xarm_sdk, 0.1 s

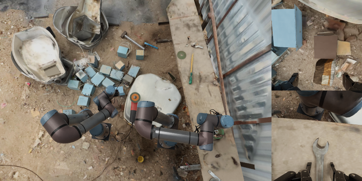R 123 -547 331, -1 -1 -100, 95 31 -1, 39. L 301 286 66, -3 21 -98, -96 -27 -3, 87. Camera -58 -27 1615, 30 4 -95, 13 -99 0
right.set_servo_cartesian([123.4, -546.8, 330.8, -179.6, 0.2, 107.9])
right.set_gripper_position(375)
left.set_servo_cartesian([301.2, 285.7, 66.4, -178.1, 12.2, -73.8])
left.set_gripper_position(848)

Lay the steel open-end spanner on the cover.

right.set_servo_cartesian([123.3, -547.1, 331.6, -179.6, 0.2, 107.9])
right.set_gripper_position(333)
left.set_servo_cartesian([301.3, 285.7, 66.6, -178.1, 12.2, -73.8])
left.set_gripper_position(850)
